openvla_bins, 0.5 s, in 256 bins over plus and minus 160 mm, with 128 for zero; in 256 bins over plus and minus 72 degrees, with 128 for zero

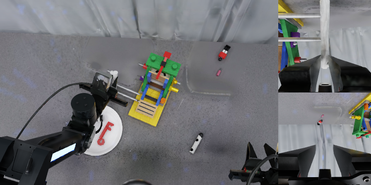R 280 131 474, 8 -58 81, -100 -8 4, 37. L -87 -47 700, 38 -71 59, -91 -39 12, 14. Camera 768, 0 -31 -95

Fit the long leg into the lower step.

128 128 128 128 128 128 115 130 119 109 128 128 128 0
